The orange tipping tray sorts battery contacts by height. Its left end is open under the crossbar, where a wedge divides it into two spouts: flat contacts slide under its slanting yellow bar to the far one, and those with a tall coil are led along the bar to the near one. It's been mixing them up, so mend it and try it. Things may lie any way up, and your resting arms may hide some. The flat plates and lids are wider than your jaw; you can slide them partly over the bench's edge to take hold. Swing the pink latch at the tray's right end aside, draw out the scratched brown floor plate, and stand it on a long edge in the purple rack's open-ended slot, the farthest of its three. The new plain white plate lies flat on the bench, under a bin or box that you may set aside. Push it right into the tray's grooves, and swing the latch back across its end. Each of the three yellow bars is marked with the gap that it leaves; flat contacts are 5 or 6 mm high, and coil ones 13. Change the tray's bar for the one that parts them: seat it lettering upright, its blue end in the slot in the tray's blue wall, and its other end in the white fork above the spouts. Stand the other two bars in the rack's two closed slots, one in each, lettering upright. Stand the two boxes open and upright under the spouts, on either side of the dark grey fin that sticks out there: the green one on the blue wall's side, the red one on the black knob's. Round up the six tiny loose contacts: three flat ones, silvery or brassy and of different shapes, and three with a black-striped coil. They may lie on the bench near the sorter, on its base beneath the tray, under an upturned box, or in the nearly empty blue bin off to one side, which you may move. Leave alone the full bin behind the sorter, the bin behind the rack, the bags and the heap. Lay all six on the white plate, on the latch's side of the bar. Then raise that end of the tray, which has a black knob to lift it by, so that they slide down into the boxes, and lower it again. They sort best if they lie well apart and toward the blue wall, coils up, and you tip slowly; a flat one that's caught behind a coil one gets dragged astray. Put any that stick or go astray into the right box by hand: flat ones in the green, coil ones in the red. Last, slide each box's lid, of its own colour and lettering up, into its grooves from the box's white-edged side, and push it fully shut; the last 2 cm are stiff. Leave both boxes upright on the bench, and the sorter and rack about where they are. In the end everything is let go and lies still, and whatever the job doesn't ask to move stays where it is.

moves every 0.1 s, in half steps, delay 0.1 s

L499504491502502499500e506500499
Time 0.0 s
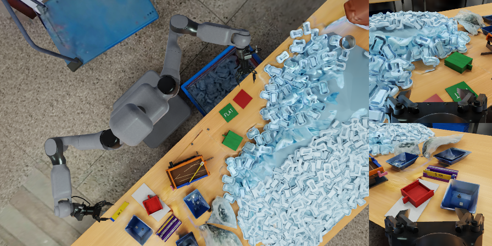C592 R389955097578558475469501405088e318924205 L593955289521556420403499474089e491918370

L498516469507510496500e523498496
L495532433515522494500e550496491
L489544402522534490500e576492483
L483554380528544484500e592488476
L474560365532552476500e607482465
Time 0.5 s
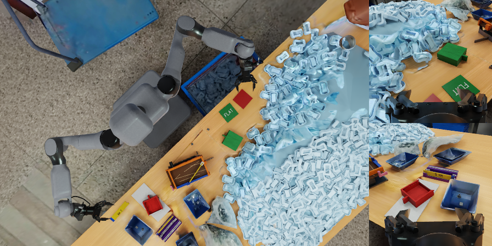C592 R389955097578558475469501405088e318924205 L592963276511566426401507491089e502917367

L463562355536562470500e616474453
L451560355536568467500e622466440
L446558360538574462500e623456425
L440554371537578457500e619446414
L436546380535582454500e610438403
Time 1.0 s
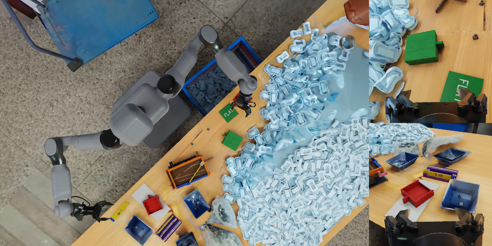C592 R389955097578558475469501405088e318924205 L584979243499586450419529551089e530908353

L434544395534582452500e596434395
L436538410533582453500e582426387
L440528429533582453500e565418385
L447524441529578455500e550420387
L449520456526574461500e533424395
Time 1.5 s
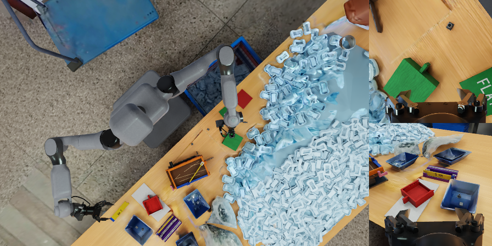C592 R389955097578558475469501405088e318924205 L572989220514596474490527596089e552891326

L457516470525566467500e520430404
L467512480522556471500e510440415
L471510487518546475500e505452430
L478508494513532483500e500464449
L487504498508518490500e498478469
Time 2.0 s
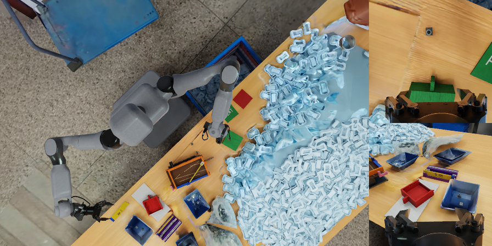C592 R389955097578558475469501405088e318924205 L565992213529594481543505590089e557876305

L495502499503508498500e499490487
hold
hold
hold
hold
L500498500499500498460
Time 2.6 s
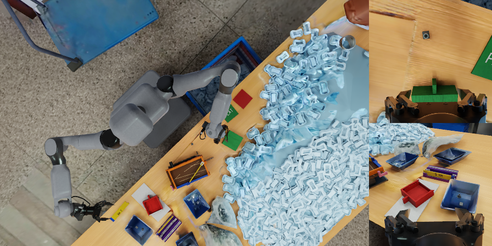C592 R389955097578558475469501405088e318924205 L564992213530594482548501587089e556873301

L500500500500500500460
L498500501500500500460
L498500501500500500467
L500500500500500500479
L500500500500500500490
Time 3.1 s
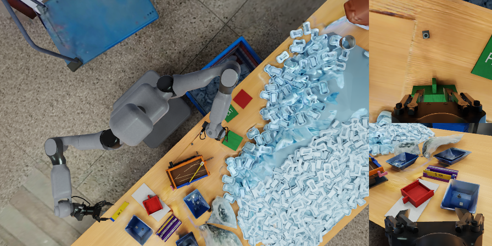C592 R389955097578558475469501405088e318924205 L564992213530594482548501588033e556873301

hold
hold
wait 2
L506512499
L511524496
L519542496
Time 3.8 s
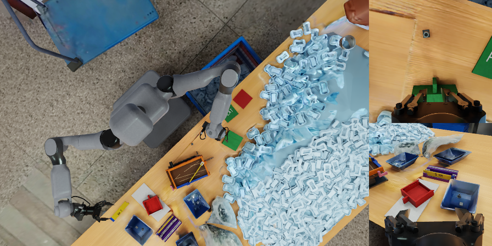C592 R389955097578558475469501405088e318924205 L565994212530594481549502587027e557874300

L520550495
L517546497
L511536498
L506518499502500499473
L503508501502500499473
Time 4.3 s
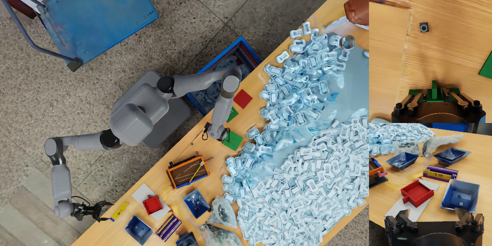C592 R389955097578558475469501405088e318924205 L568999211530594482549501587022e559877296

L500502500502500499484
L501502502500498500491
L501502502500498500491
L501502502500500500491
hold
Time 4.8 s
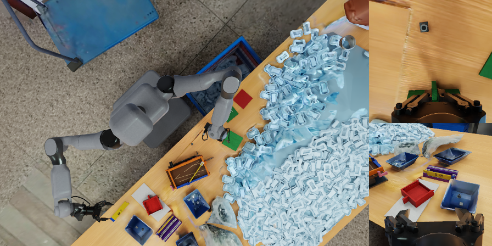C592 R389955097578558475469501405088e318924205 L568999211531594482548501588009e559877295

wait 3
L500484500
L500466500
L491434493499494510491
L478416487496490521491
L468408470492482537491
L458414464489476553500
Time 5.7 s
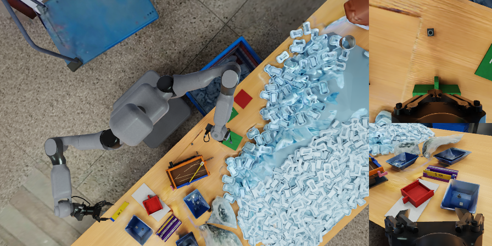C592 R389955097578558475469501405088e318924205 L563991210518597484543507590000e557874301

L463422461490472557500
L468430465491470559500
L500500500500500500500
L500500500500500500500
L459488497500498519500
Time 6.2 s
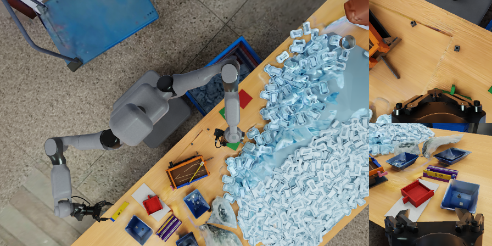C592 R389955097578558475469501405088e318924205 L555980205488597479524523594000e556874305

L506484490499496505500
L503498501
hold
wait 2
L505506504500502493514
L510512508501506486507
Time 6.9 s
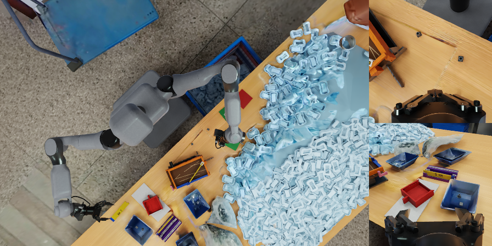C592 R389955097578558475469501405088e318924205 L553979205485597479522524595001e556874305

L516530519502514468511
L526544529505518453506
L519550535507522449515
L518550534507522449511
L508538525505516465510
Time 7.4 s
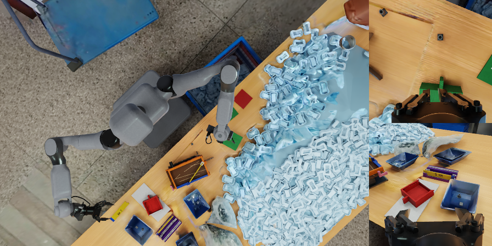C592 R389955097578558475469501405088e318924205 L563987210519596482540509591018e556873304

L496528521505512481505
L498512508502506492500
L495506503
hold
hold
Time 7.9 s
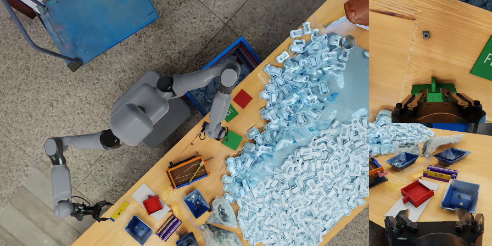C592 R389955097578558475469501405088e318924205 L564991213531594482547501588025e556873301

L502514499
L505526497
L511540496
L517546493
L516540495
L512532497
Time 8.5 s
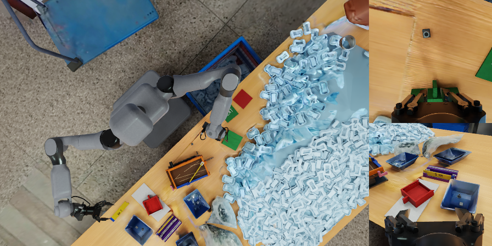C592 R389955097578558475469501405088e318924205 L565999212531594482547501588025e558875297

L508516498500498500475
L504506500500498500475
L503500498499500498485
L502498499499500498492
L500498500500500500492
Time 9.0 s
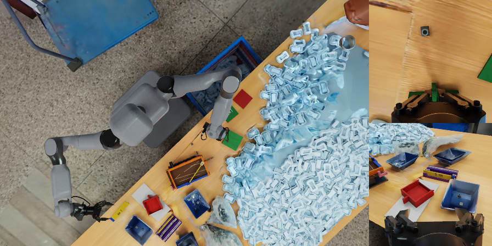C592 R389955097578558475469501405088e318924205 L567999212531593482547501588009e558876295

L499500498500500500491
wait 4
L500482500
L500464500
L492434491497496511491
L480416486496492521491
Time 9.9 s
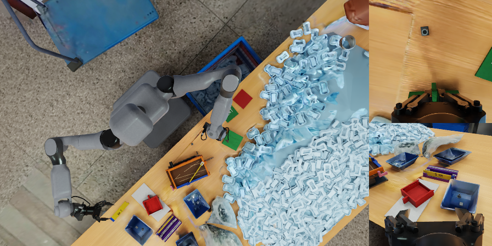C592 R389955097578558475469501405088e318924205 L565998212529594483546501589009e558875297

L474408471492482537491
L460414463489476553491
L468420461488472558491
L469428463488472558491
L474440467491470559491
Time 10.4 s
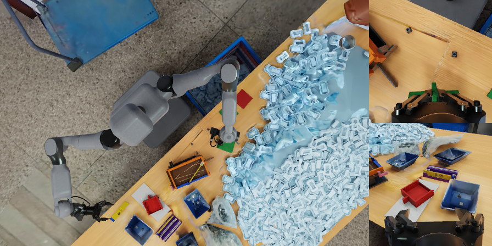C592 R389955097578558475469501405088e318924205 L552979206489597479524523594009e556874305

L473450470492472561491
L479460473492472561491
L481466476492472561491
L482476478492472561491
L483484480492472561491
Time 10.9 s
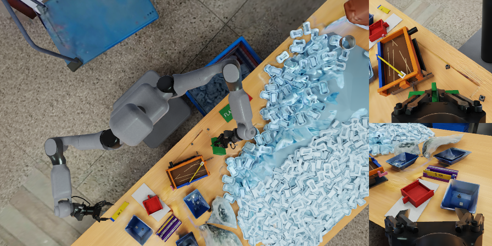C592 R389955097578558475469501405088e318924205 L540966197442572462480533592009e558882306

L485496483494472561491
L487504487494472561491
L487516489493472562491e512578509
L485524490493474562491e510586508
L483536494494474561491
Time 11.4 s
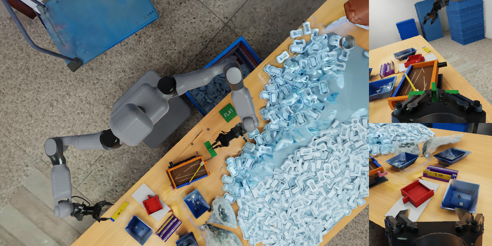C592 R389955097578558475469501405088e318924205 L535964193425533443446519582009e560894307

L484542496493476560491
L493548504497484541491
L502552511500490523491
L518536515503494505491e497528506
L523532524509500495491e496512514
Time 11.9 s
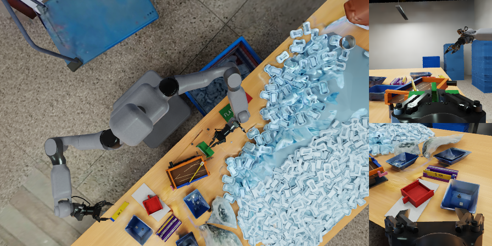C592 R389955097578558475469501405088e318924205 L533973192428503431431498572009e562909305

L536516525509498488491
L542522531515498482491
L544524535517498481491
L538522533518498483491
L537524532519498482491
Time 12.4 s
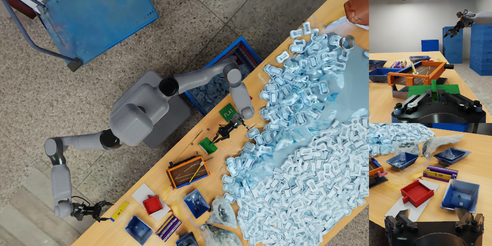C592 R389955097578558475469501405088e318924205 L540979199429519432431498572009e560907310

L534524531518498480491
L531526528517500481491
L529530529517500481491
L527536526518500480491
L526536524519498482491
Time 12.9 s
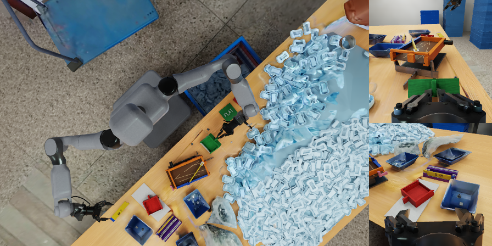C592 R389955097578558475469501405088e318924205 L549987207434542437430499572009e559902315

L522536522518498480491e493494516
L521540520520500479491e495494515
L516540516520500479491
L513542513518500480491
L506536510516500484491
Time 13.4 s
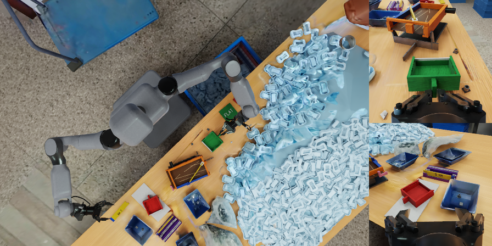C592 R389955097578558475469501405088e318924205 L555999212446565447429499571009e558900317

L504530507512500486491
L499516503507502491491
L498504501
L498502501
hold
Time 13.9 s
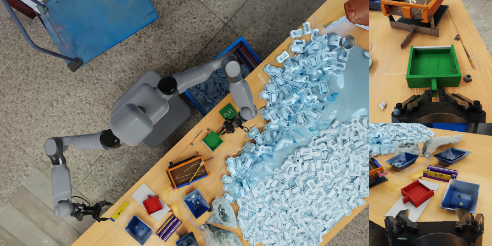C592 R389955097578558475469501405088e318924205 L556999213450571451429499571009e558898316

hold
L502484499
L503468498
L530446468502514496491
L553434441505524492491
L561438395502528487491
L549454378504530486491
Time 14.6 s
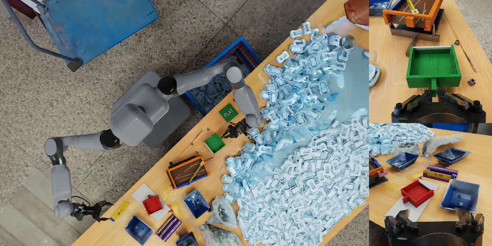C592 R389955097578558475469501405088e318924205 L563991203447575462441499580009e561895300

L522480368505530488491
L508494363503526489491
L498514383503518494491
L497522397501512495491
L505524434
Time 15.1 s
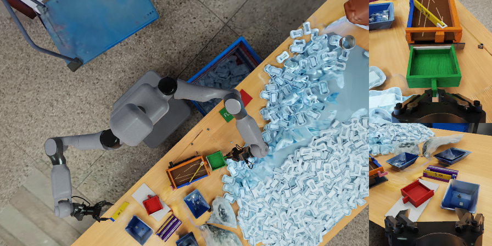C592 R389955097578558475469501405088e318924205 L564990176446580476459499591009e561896266

L508516458
L512510481e488506468
L506504487e491498477
L507502496
L506498499
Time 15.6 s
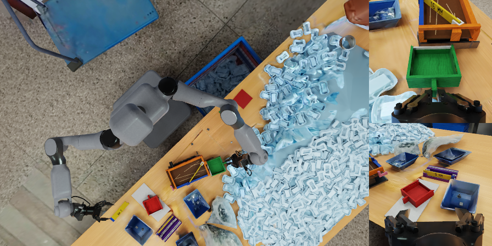C592 R389955097578558475469501405088e318924205 L564994168446581477460499592009e558900254

L503496498
L503496498
L503496498
L502496499
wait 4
L490506494
L480512489
L471522489500500507491
L469530490497500511491
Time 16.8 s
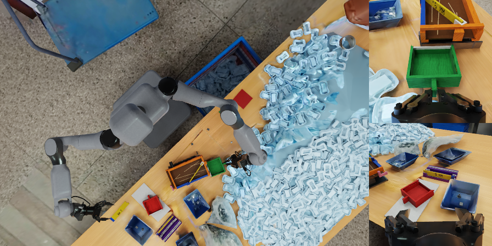C592 R389955097578558475469501405088e318924205 L562995166446580476459500591009e558901254

L479536496495500515491
L489532497492500518491
L496528498494498517491
L499524498496498514491
L501512497497500506517e490520483
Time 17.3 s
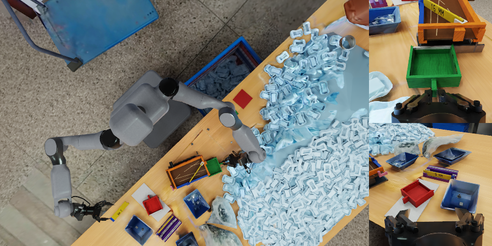C592 R389955097578558475469501405088e318924205 L558999165435571473460499592009e557911251

L502506499498500501517
L503504501502500499515
L500500500500500500505
hold
hold
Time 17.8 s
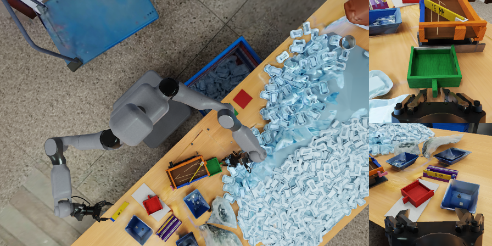C592 R389955097578558475469501405088e318924205 L558999165434569472460499592025e556914249

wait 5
R499502498e500500500
R498508492498500504500e500500496
R497520483496502509500e502500492
R497528472494502513500e502502487
R496534465491502517500e503502482
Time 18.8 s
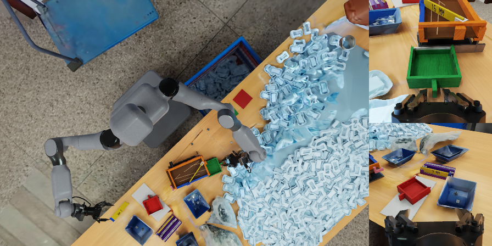C592 R388958095575561473468497405088e318925204 L558999165434569472460499592025e556914249

R493538457488502519500e504502479
R491542450485502523500e505502476
R489542442481502527500e504500472
R489540434478502529500e505500469
R491536429476500530500e507500465
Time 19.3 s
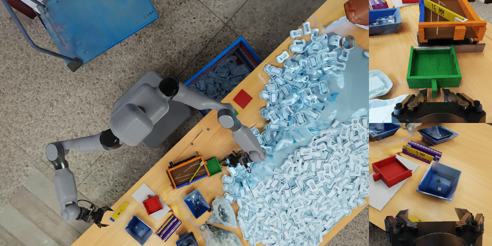C592 R385970080557571460468474409088e319925197 L558999165434569472460499592025e556914249

R492528423473496532500e510498462
R492518416467496535500e511498459
R497508411464494537500e511496459
R507492410460490538500e513494455
R518476408458486539500e515492454
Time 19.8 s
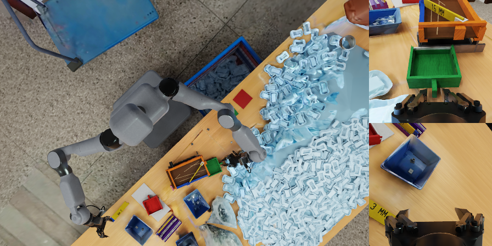C592 R382973059537572441483443420088e321924188 L558999165434569472460499592025e556914249

R531462410455482538500e517490453
R545446411451478538500e517488453
R557436420451476538500e518486455
R578424431448472538500e519484454
R599414444445466537500e520482456
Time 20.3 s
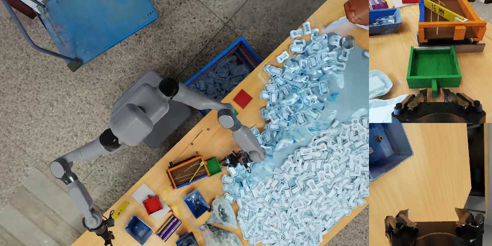C592 R392960036527550418522414454088e326921176 L558999165434569472460499592025e556914249

R618416463447462536500e520478456
R634414484447458536500e523476456
R647420506448452538500e524474458
R658432528450448537500e524472458
R661448549452446537500e525468460
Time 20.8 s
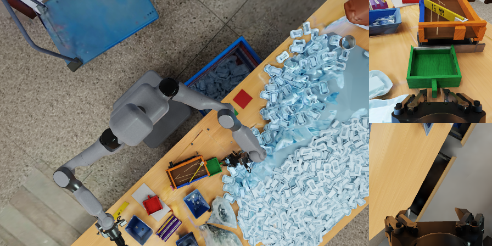C592 R425938031549519415558420515088e331915165 L558999165434569472460499592025e556914249

R659468569455444538500e524466462
R651486587458442539500e525466464
R636508601461442539500e526464469
R619530611464442542500e525464471
R600554618470442543500e526464473
